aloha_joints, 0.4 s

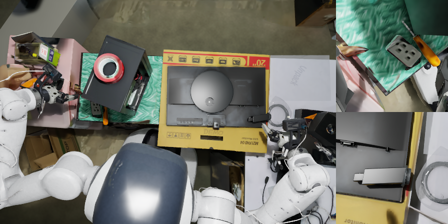R joints -111 -45 147 -120 -10 -27 74, 357 -449 280, 74 31 -60, 38 -93 -2, 120. L joints 141 -38 -156 -120 -4 -29 -73, 275 438 240, 44 -38 -82, -42 -89 19, 84. Camera 236 -35 1182, 5 3 -100, 25 -97 -2
[2.460, -0.666, -2.724, -2.086, -0.069, -0.498, -1.280, 0.70, -1.932, -0.781, 2.570, -2.091, -0.174, -0.472, 1.292, 1.00]

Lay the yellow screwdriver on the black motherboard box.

[2.538, -0.830, -2.595, -2.183, 0.135, -0.406, -1.093, 0.54, -1.932, -0.781, 2.570, -2.091, -0.174, -0.472, 1.292, 1.00]
